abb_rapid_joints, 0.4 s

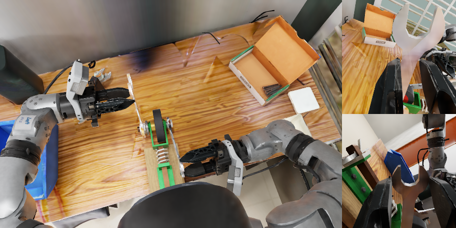R joints -24 -53 44 12 -36 -73 -19, 157 -35 103, 0 100 7, 49 -6 87, 39. L joints -79 57 -86 31 -95 3 -75, 314 42 166, -8 -100 -6, -91 5 41, 20. Camera 87 15 698, 30 -8 -95, -27 -96 0
T_ROB_R: MoveAbsJ [-23.7,-52.8,44.1,12.4,-36.1,-73.1,-19.0], vmax, fine, tool0;
T_ROB_R: g_MoveTo 39.2;
T_ROB_L: MoveAbsJ [-79.2,56.9,-85.8,31.5,-95.0,3.3,-74.8], vmax, fine, tool0;
T_ROB_L: g_MoveTo 20.2;

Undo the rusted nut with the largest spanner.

T_ROB_R: MoveAbsJ [-44.4,-62.0,81.4,6.1,-38.8,-56.2,-46.1], vmax, fine, tool0;
T_ROB_R: g_MoveTo 0.0;
T_ROB_L: MoveAbsJ [-79.5,57.1,-86.2,31.8,-95.0,4.5,-72.9], vmax, fine, tool0;
T_ROB_L: g_MoveTo 0.0;
